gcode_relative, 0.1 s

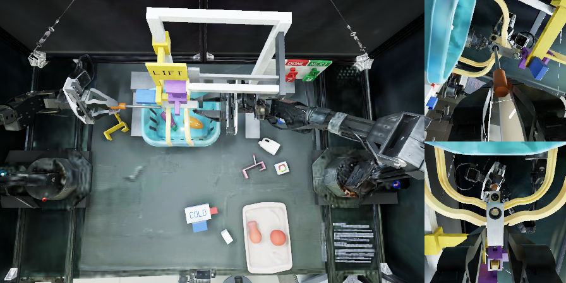R 190 9 235, 2 100 0, -100 2 -1, 20. L 196 248 209, -2 -100 0, 39 -1 92, 16. Camera 1 -1 899, 14 -3 -99, 0 -100 3

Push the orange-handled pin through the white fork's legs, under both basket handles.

T1 G91 G1 X0.0 Y0.0 Z0.0 A0.0 B0.0 C0.0 S9.7
T2 G91 G1 X-0.2 Y-2.2 Z0.2 A0.0 B0.0 C0.0 S0.0
